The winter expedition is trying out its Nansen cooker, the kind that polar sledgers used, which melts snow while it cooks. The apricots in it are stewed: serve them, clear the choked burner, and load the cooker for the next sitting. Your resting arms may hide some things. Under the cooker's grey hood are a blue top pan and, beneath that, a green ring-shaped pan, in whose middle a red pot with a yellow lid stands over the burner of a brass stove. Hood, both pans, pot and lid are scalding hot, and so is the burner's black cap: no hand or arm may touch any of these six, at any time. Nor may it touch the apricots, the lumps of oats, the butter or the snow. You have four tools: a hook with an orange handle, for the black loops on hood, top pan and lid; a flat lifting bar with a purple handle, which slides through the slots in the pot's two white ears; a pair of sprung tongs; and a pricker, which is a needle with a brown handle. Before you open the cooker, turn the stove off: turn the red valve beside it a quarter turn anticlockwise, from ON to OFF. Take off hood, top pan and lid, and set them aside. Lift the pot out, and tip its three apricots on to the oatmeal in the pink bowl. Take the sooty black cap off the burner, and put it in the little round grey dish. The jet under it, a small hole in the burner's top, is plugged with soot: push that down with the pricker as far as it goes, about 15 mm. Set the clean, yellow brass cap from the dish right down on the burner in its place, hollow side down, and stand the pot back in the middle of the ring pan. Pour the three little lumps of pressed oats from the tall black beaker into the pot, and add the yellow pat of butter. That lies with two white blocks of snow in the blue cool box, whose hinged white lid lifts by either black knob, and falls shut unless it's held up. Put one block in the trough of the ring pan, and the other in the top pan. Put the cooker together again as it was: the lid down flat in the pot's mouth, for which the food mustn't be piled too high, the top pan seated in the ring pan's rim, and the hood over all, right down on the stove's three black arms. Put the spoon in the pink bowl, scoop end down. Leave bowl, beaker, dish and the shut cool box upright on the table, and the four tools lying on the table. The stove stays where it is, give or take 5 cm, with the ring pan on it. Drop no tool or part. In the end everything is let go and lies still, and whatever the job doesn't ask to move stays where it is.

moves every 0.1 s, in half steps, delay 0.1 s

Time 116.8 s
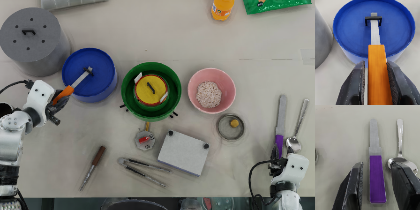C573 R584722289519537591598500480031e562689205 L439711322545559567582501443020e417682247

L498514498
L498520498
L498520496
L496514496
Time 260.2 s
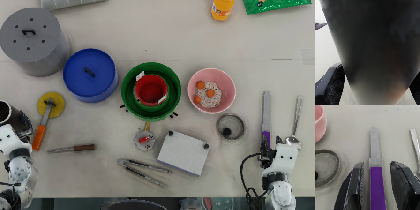C573 R575719295510536593599499490029e561691208 L399715310459523588591502541062e414673242

L557448526487532507490
L564458531485538512490
L562456532485542514490
L562458532488544515490
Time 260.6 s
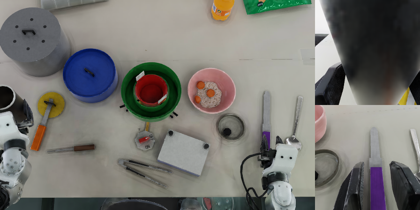C573 R575719295510536593599499490029e561691208 L407703315474525593597510524062e414660242

L560460530490544515490
L558464532492544515490
L556464534494544515490
L552466537496542517490
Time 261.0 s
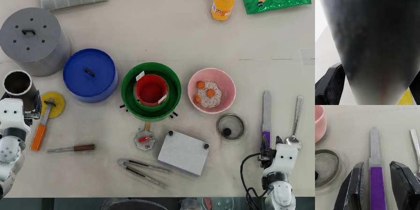C573 R575719295510536593599499490029e561691208 L419695321499529596598519495062e415654242

L550468539498542516490
L555474540498542516490
L555478542498542516490
L557482544500542518490
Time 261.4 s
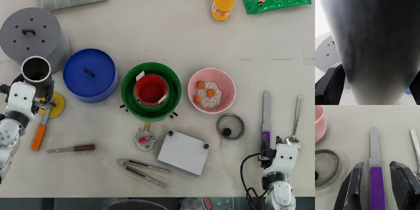C573 R575719295510536593599499490029e561691208 L430690328524531592591526468062e415657244

L557484544500542518490
L559490544500538516490
L559494544501536514490
L540498532501524510490
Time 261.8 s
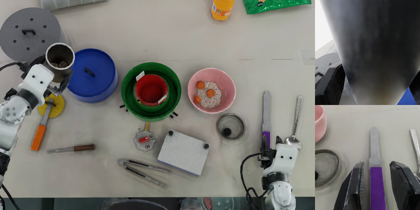C573 R575719295510536593599499490029e561691208 L443688335546533582576533444062e417665252

L539500528501522512490
L552500531501526512490
L560498530503526508490
L557500528505524510490
